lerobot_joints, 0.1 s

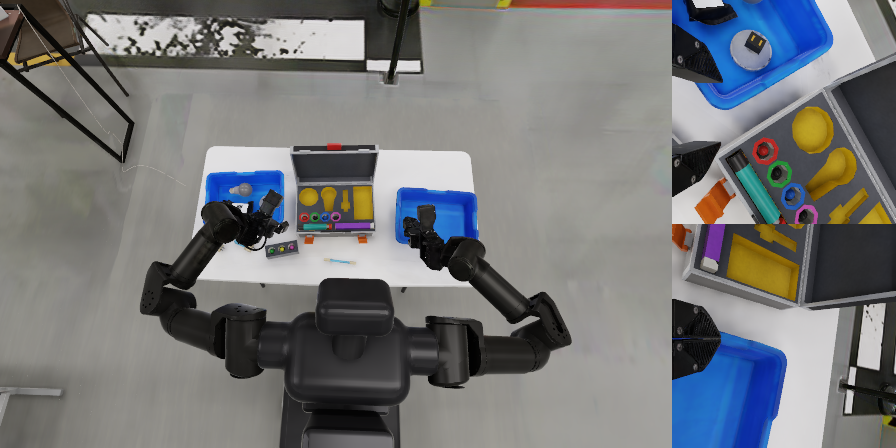R joints -7 -66 19 -134 -94 40 -47, 430 -215 185, 65 15 -74, 22 -97 0, 0. L joints -26 59 -19 -122 99 79 40, 416 255 169, 44 -14 -89, -47 -88 -10, 54. Camera 26 19 1330, 31 2 -95, 5 -100 0
{"right_j1.pos": -7.2, "right_j2.pos": -65.5, "right_j3.pos": 19.1, "right_j4.pos": -133.5, "right_j5.pos": -93.6, "right_j6.pos": 39.5, "right_j7.pos": -46.8, "right_grip.pos": 0, "left_j1.pos": -26.1, "left_j2.pos": 59.1, "left_j3.pos": -18.6, "left_j4.pos": -121.6, "left_j5.pos": 98.7, "left_j6.pos": 79.4, "left_j7.pos": 40.4, "left_grip.pos": 52}

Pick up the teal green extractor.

{"right_j1.pos": -7.2, "right_j2.pos": -65.5, "right_j3.pos": 19.1, "right_j4.pos": -133.5, "right_j5.pos": -93.6, "right_j6.pos": 39.5, "right_j7.pos": -46.8, "right_grip.pos": 0, "left_j1.pos": -40.0, "left_j2.pos": 53.2, "left_j3.pos": -30.0, "left_j4.pos": -115.2, "left_j5.pos": 100.0, "left_j6.pos": 89.2, "left_j7.pos": 42.3, "left_grip.pos": 52}
